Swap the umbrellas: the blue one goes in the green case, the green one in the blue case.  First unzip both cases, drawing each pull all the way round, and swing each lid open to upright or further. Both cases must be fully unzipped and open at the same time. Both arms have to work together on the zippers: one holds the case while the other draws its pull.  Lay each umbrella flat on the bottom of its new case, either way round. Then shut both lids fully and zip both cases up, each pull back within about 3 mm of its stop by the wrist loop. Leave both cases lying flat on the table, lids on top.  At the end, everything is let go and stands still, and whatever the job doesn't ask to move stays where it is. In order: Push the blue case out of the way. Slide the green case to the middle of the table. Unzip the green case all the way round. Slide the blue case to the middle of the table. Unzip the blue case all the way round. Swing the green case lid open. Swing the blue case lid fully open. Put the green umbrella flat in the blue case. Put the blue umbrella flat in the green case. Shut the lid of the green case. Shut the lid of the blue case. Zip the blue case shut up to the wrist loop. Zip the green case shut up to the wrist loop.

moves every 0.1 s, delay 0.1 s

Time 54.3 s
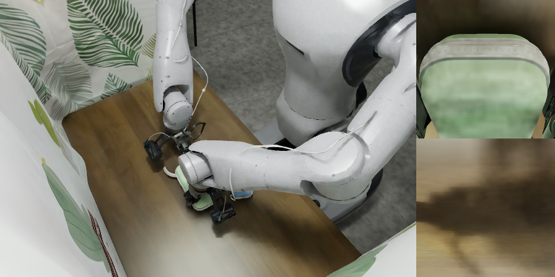C556 R474720387499600501446499584120e479595436 L491719339497600503412498452084e556615310

R512499495500492500500
R512499492500493500500
R510500489500496499500
R509500489
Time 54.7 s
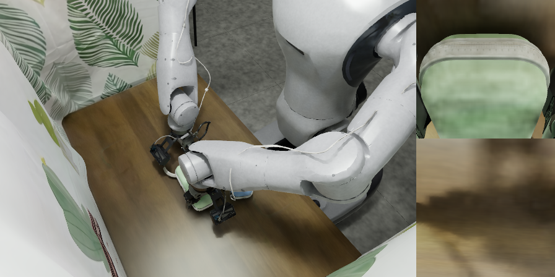C556 R477720385499600501439499579120e480594433 L491719339497600503412498452084e556615310

R509500486
R509500483
R511500476499501500500
R513499471
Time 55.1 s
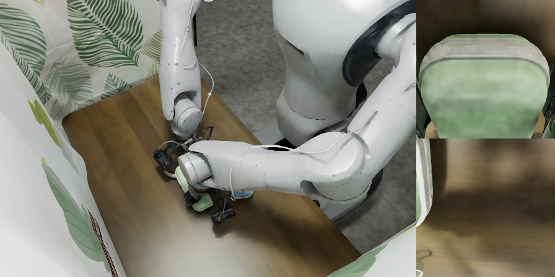C556 R481720380500600501439499579120e482596429 L491719339497600502412498452084e556615310

R515499467
R516499465
R511491480 L501500502
R505483496498498500500 L501500502
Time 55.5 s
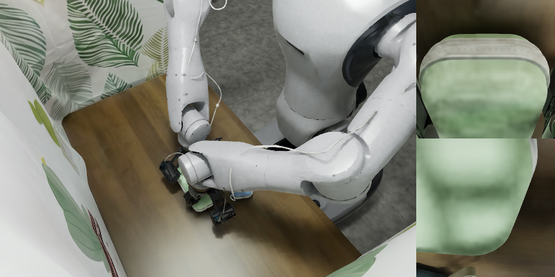C556 R486720370500600501439499579119e485598423 L491719339497600502412498452084e556615310

R500469502 L500500502
R499459501
R491469492494503497500
R486485487490505494500e492492515
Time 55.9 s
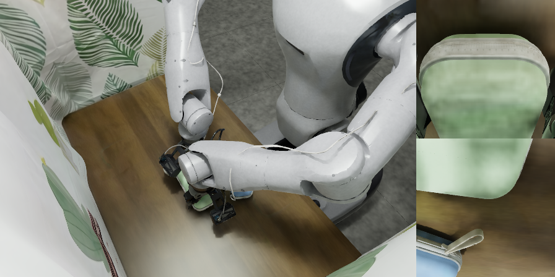C556 R487707368502600497438504579119e483590426 L491719339497600502412498452084e556615310

R485493491492506495500e493499513
R488497491494504496500
R494500489494503496500
R497503491496503497500
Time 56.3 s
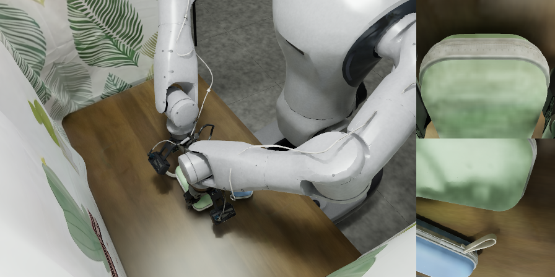C556 R482705364507599487443515581119e481589430 L491719339497600503412498452084e556615310

R498502493496502498500
R498502494497502498500
R498502494497502497500
R499501494497502497500
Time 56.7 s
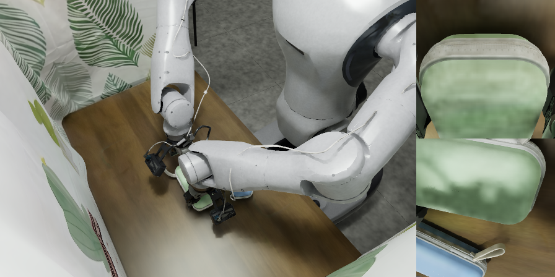C556 R481706361510598481446521582119e480591432 L491719339497600503412498452084e556615310

R499501495497502498500
R499501496
R500501498502523494500
R501501500506546488500
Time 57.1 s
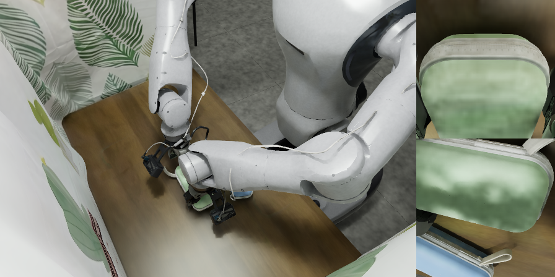C556 R480706359511597478454525585119e480593433 L491719339497600503412498452084e556615310

R501502501506552486500
R501502500506552487500
R502501501506552487500e498514510
R503501501506552486500e499507506
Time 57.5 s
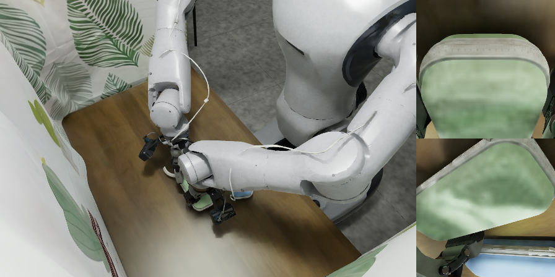C556 R481706358512597477537517591119e478602440 L491719339497600503412498452084e556615310

R501501503508555486500
R502501503508557485500
R503502503505533491500
R503502502501506497500
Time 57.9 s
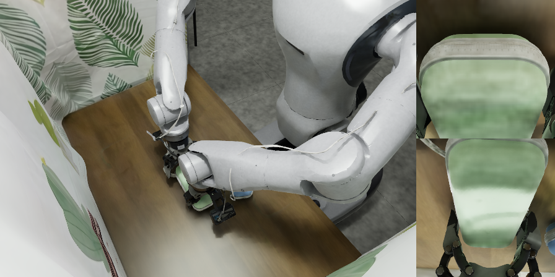C556 R480706359512597478587501550119e477605442 L491719339497600503412498452084e556615310

hold
hold
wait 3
R500515500500501500489
R501530501500501500489
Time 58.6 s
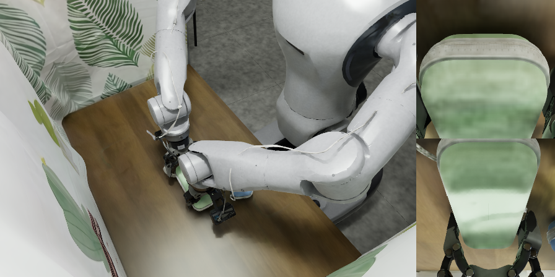C556 R481708358513596477588500547116e478607442 L491719339497600503412498452084e556615310

R503531503501501499493
R502523502e506523500 L500500500500500500538
R501518500e506522501 L500500500500500500538
R503511500500501499460 L500485500500500500529
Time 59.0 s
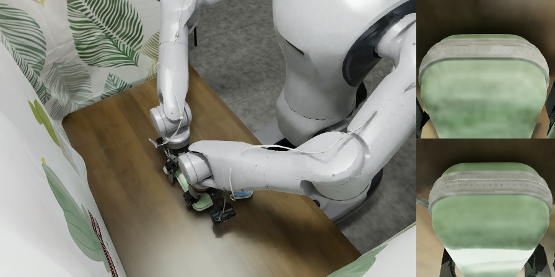C556 R481717359513597477588499547109e479613441 L491719339497600503412498452101e556614310

R502504501500500500460 L500473500500500500510
R500500499500500500465 L497470499
R500500499500500500478 L498476500
R500500499500500500478e502508504 L498483500
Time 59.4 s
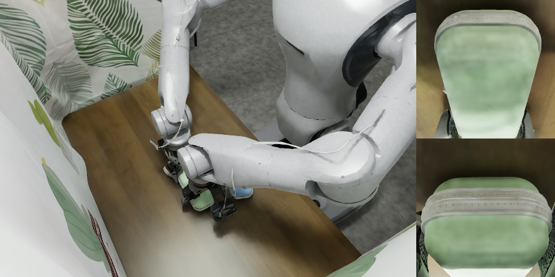C556 R481719359513597478588499547083e480616441 L492710339497600503412499453120e557611307

R501500499500500500478e502509505 L501488496499500500500e506500495
L504492492e507502494
L506496494500500499500
L505497494
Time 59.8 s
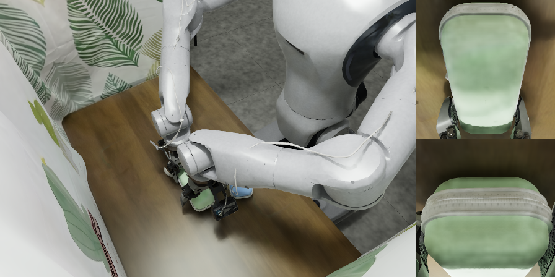C556 R481719359513596477588499547083e481618442 L492706337497600502412498452120e559609305

L503495495499500499500
L503495495
L503495496
Re501507504 L503496495499500500500
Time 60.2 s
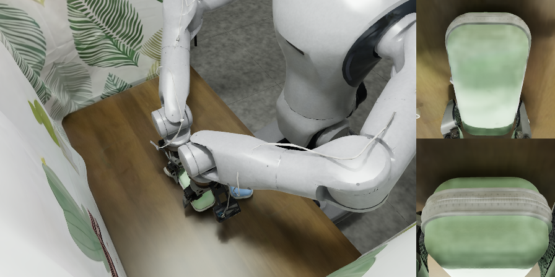C556 R482719359513597477588499547083e481618442 L494704336499600501412499452120e560609304

Re501507504 L502497496e504504498
L501498498499523500500e502503499
L501500501500546499500
L500500500500551500500
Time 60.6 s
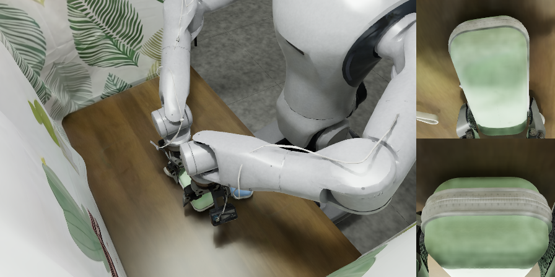C556 R482719359513596477588499547083e481620443 L495703334499600500403499476120e561608303

L499499499500550500500
L501499497499551500500
L503498493497560500500e475451516
L505498492497567499500e475453521
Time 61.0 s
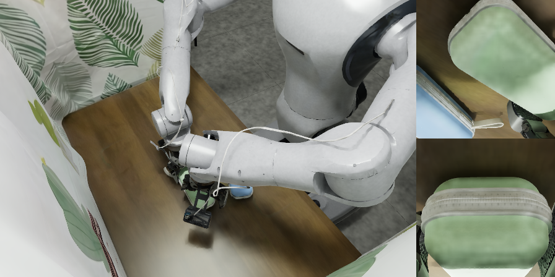C556 R482719359513597478588499547083e481620443 L493704336496600503407495536120e556600305

L509498491496574497500e476457523
L512498488495554495500e484470518
L513498486494529495500e491483510
L503498491497506499500
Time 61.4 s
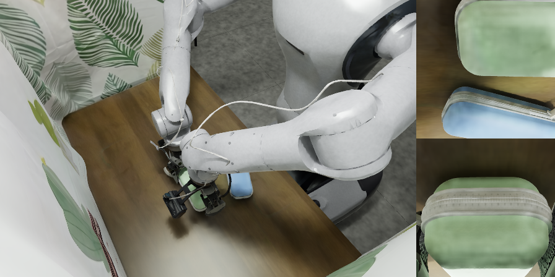C556 R482719359513597478588499547083e481620443 L495704335499600503451497587120e550589310

hold
hold
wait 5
L512503509
L523505517
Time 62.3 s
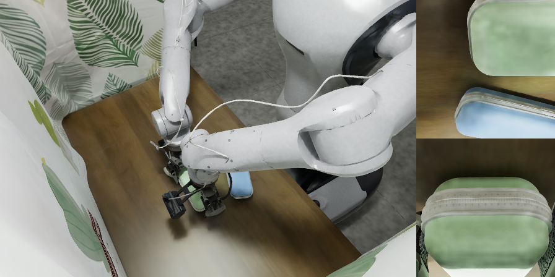C556 R481719359513597478588499547083e481620443 L496704334499600501453499588120e550587311

L526512519
L523518517
L515527512500501499500
L506533508
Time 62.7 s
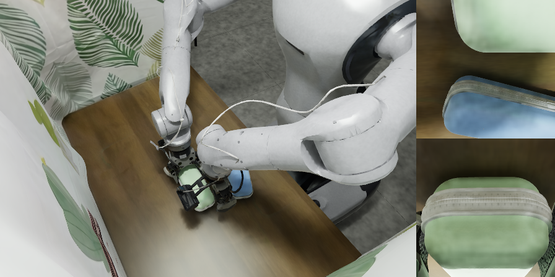C556 R481719359513597478588499547083e481620443 L504709341499600501454498589120e551590309

L500529503
L499523499
L502512491
L507505484
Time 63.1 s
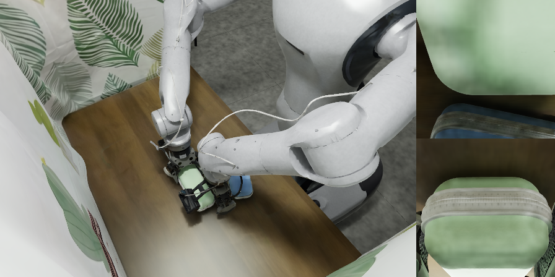C556 R481719359513597478588499547083e481620443 L504719342499600502455498589120e550597311

L510502478
L511502476
L512501474
L514501472
